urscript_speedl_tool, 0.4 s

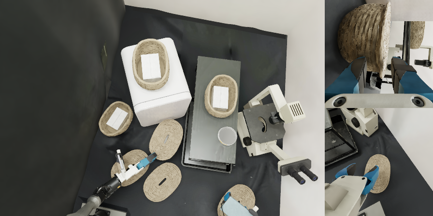R 363 1117 -159, 45 77 46, 77 -7 -64, 73. L -44 1138 63, 77 24 59, 18 -97 15, 41. Camera 1232, 0 96 28, 100 0 0

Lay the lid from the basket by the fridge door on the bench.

speedl(in_tool([0.000, 0.000, 0.000, 0.00, 0.00, 0.00]), a=5) # right
rq_move(115) # right
speedl(in_tool([0.000, -0.006, 0.003, 0.01, 0.00, -0.01]), a=5) # left
rq_move(220) # left
